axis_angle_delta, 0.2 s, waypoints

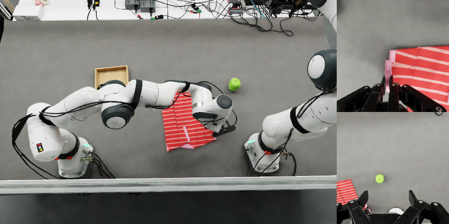R 520 -536 459, -10 0 -99, -10 -100 1, 88. L 108 -260 40, 0 -7 -100, -31 95 -6, 12. Camera -275 21 1187, 39 -2 -92, -2 -100 1

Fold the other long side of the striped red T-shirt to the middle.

left position: -0.2 3.0 7.6; rotation: -0.99 -0.12 -0.01 4.5; gripper: 0.0
